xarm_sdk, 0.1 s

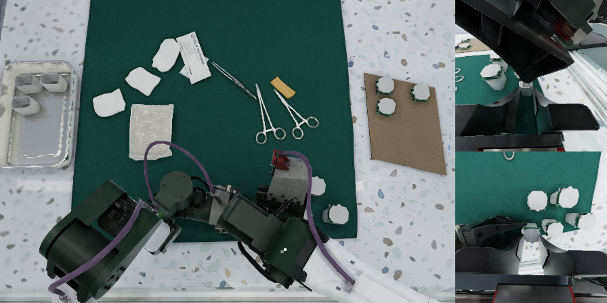R 217 -71 72, 49 -10 -87, -16 -99 2, 34. L 221 -46 30, -17 -98 -7, -99 17 1, 27. Camera 160 8 843, 24 2 -97, 0 -100 -2
right.set_servo_cartesian([217.2, -70.6, 71.8, 178.4, -29.8, -8.6])
right.set_gripper_position(333)
left.set_servo_cartesian([220.7, -46.3, 29.9, 175.6, -86.2, -95.3])
left.set_gripper_position(272)

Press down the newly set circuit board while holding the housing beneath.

right.set_servo_cartesian([219.0, -65.7, 65.3, 180.0, -29.5, -8.4])
right.set_gripper_position(223)
left.set_servo_cartesian([220.6, -46.5, 30.1, 176.3, -86.3, -96.0])
left.set_gripper_position(147)
